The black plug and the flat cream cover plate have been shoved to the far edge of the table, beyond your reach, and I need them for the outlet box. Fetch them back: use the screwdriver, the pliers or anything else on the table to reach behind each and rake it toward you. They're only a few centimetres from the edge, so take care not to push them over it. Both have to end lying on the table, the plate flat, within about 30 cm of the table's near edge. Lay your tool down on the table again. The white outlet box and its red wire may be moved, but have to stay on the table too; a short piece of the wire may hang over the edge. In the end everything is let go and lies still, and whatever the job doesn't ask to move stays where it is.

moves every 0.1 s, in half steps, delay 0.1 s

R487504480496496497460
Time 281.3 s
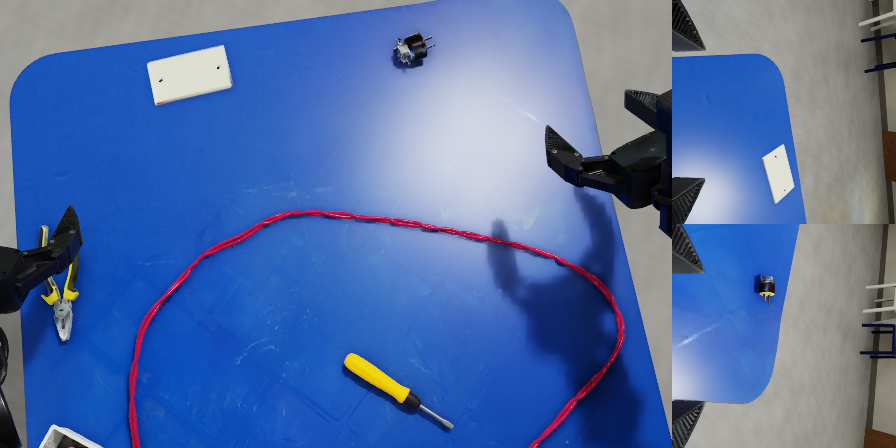C577 R581723338466559573591500542103e588656210 L415728310507561579600501491104e451658190

R472510459495492495460
R460516444491490495460
R457520437489490492471e538486459
R458514441491490493487e550482463
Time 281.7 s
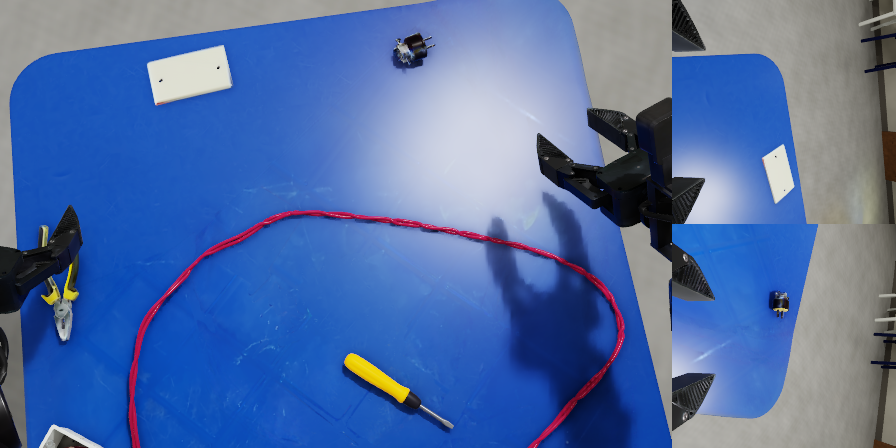C577 R575725331465564569589499546062e589656205 L415728310507561579600501491104e451658190

R461518436491486491494
R457518435491486493500
R459518435489488492500
R459516437491488493500e532484476
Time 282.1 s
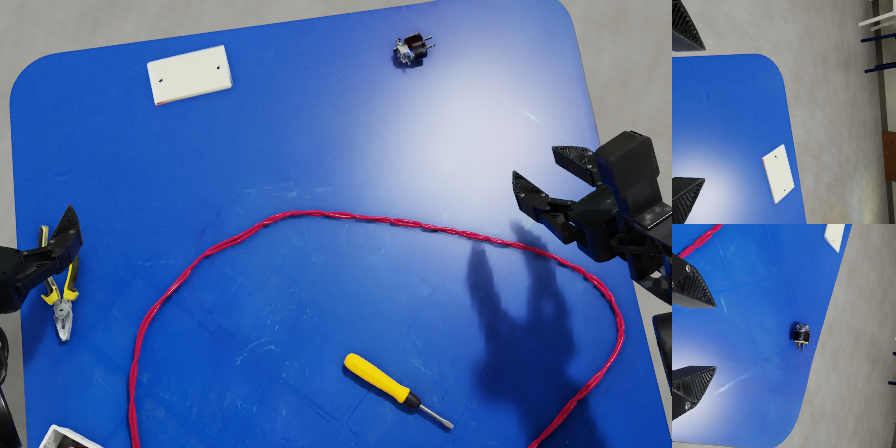C577 R567728319464570562584497554053e595653199 L415728310507561579600501491104e451658190

R455514437491488493500e535482479
R459518433489488490500
R455516437491488493500
R457516437491488493500
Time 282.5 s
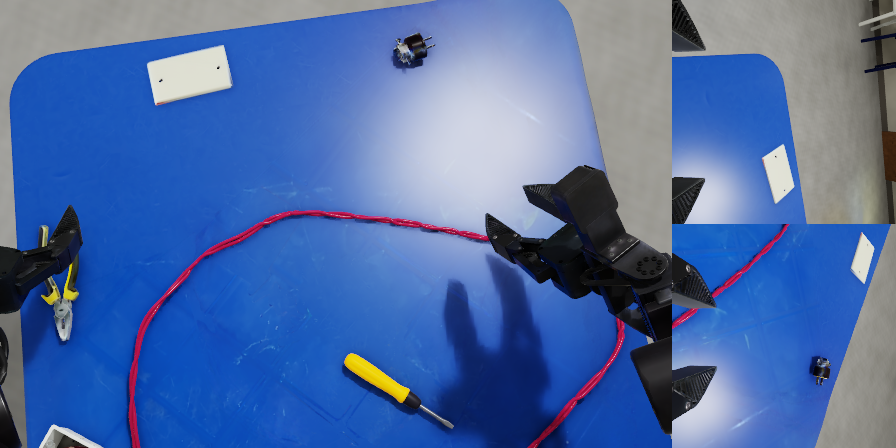C577 R559731307463576554580496560053e600651194 L415728310507561579600501491104e451658190

R459516437491488493500e518490488
R457514437491488495500e520490491
R459514435489488492500
R457514437491490493500
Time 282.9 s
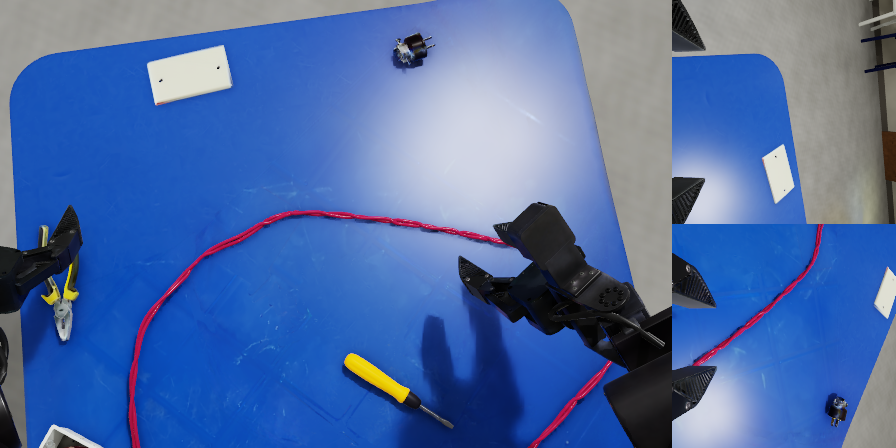C577 R551734294464581546574496567053e602649192 L415728310507561579600501491104e451658190

R454514439491488493500
R457516435489488492500
R456512439491488495500
R456512439493488495500
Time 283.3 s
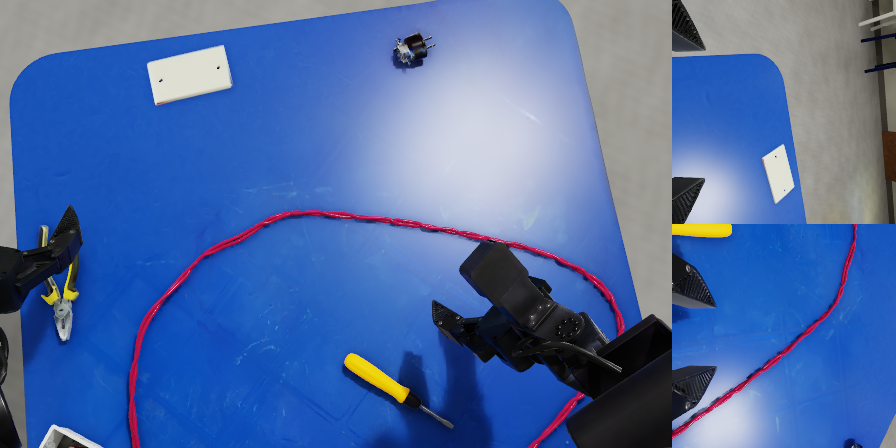C577 R542737282465586537569496573053e601649190 L415728310507561579600501491104e451658190

R457514437491488493500
R457514437489490492500
R454510443491490493500
R455510447493490495500e496506512
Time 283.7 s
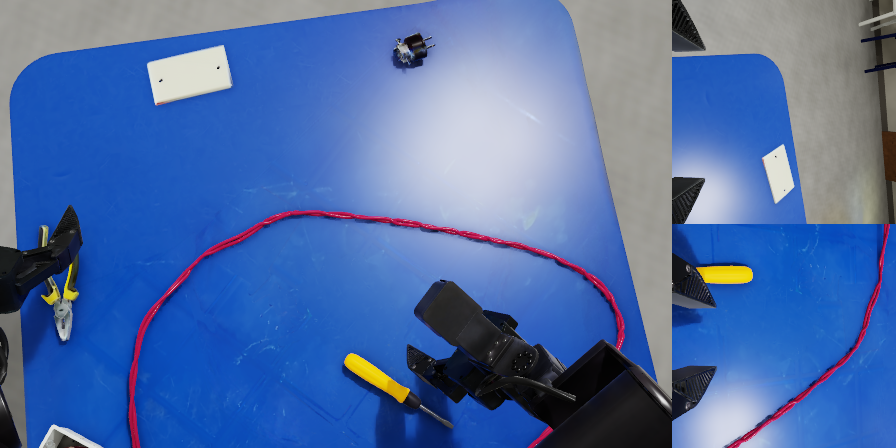C577 R534740269468590529563498578053e600649190 L415728310507561579600501491104e451658190

R460508454495490495500e498506514
R474506468497492495500
R477504474496494497500
R481504477496496497500
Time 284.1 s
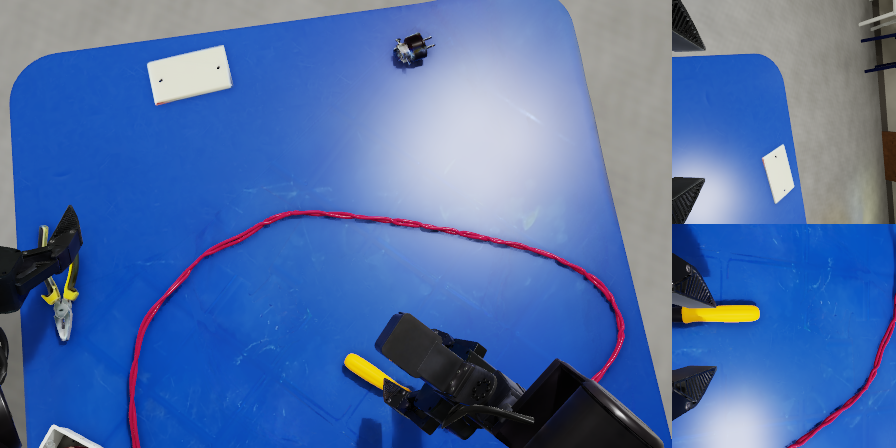C577 R528742260470592523558499581053e598650191 L415728310507561579600501491104e451658190

R483504481496496497500
R486504484
R490502488498496498500
R490502486
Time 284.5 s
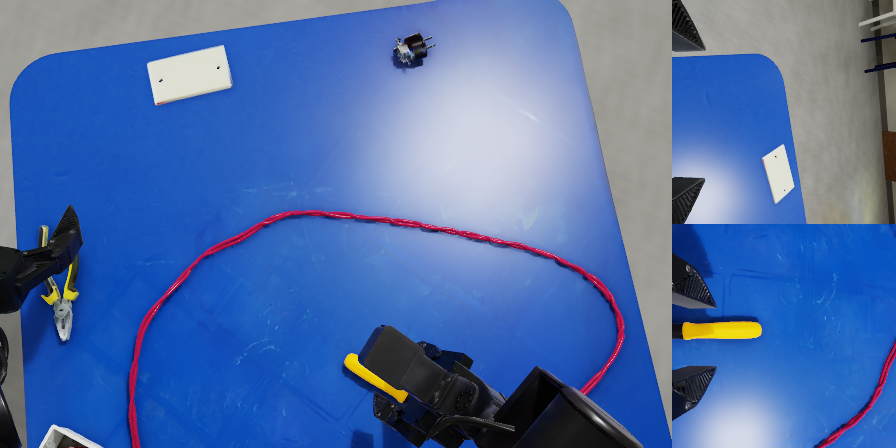C577 R525743256471593520556500583053e597651192 L415728310507561579600501491104e451658190

R489502490
R492502489498498500500
R494502489e503502510
R495502495
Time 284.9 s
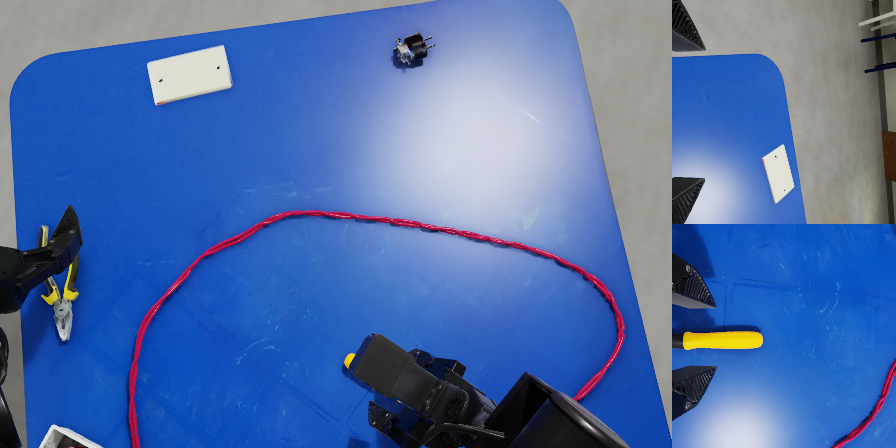C577 R523743254471594519555500584053e596651192 L415728310507561579600501491104e451658190

hold
hold
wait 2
R506514501495500491500
R510528503490500484500
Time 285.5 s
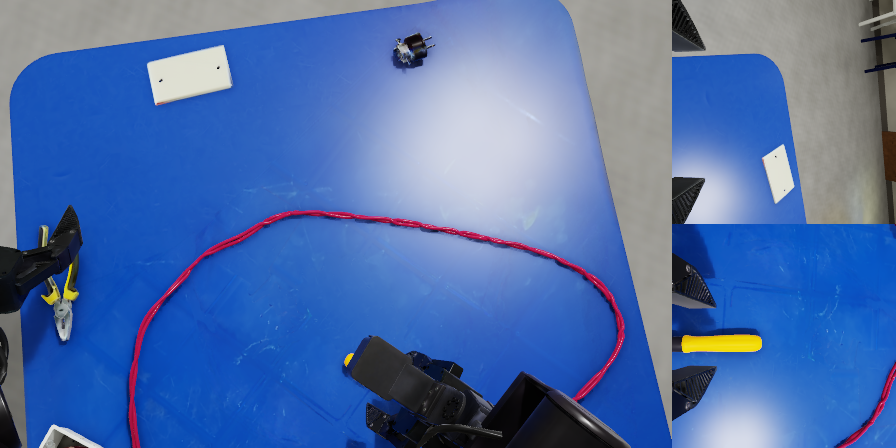C577 R524744253472594518555500584053e596652194 L415728310507561579600501491104e451658190

R503534510490500486500
R503540510492500487500
R501542506495500491500
R495540503
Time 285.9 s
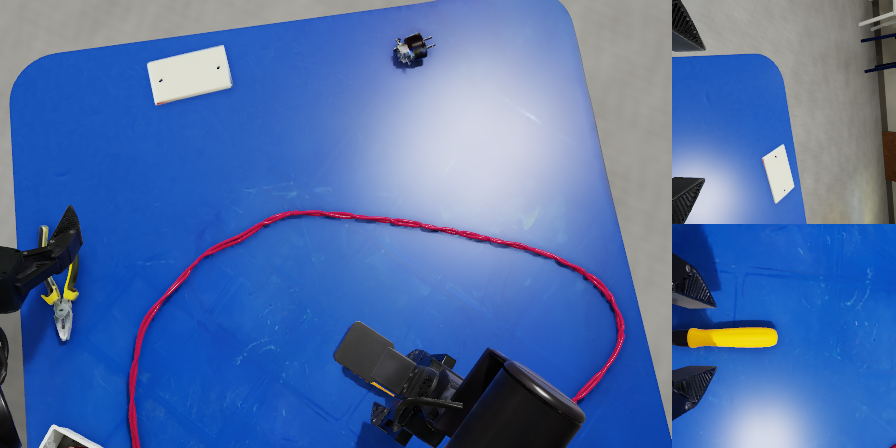C577 R525752254482598511555500584053e590655200 L415728310507561579600501491104e451658190

R498536502
R500534502
R499518504500500500460
R500504502500500500460e505500509
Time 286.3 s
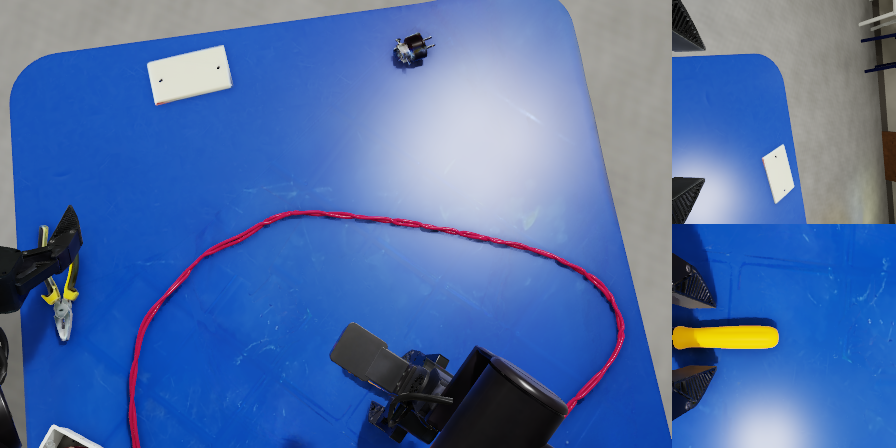C577 R525759255483598511554500584048e588656202 L415728310507561579600501491104e451658190

R498498500500500502460
R503502494500500500475
R503504492498500500480
R503504492498500500480
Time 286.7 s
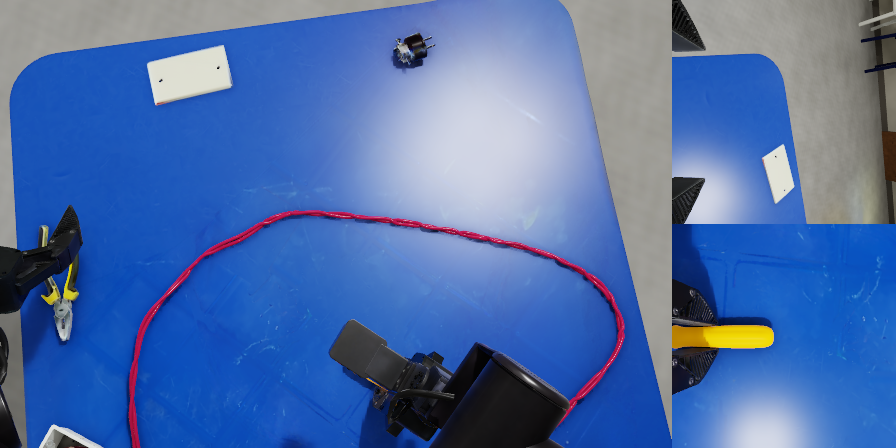C577 R524758256482598512555500584021e588656203 L415728310507561579600501491104e451658190

R503504492498500500480
R503488492
R503472492500500502490
R495454495505500509490
R493448493508500511490
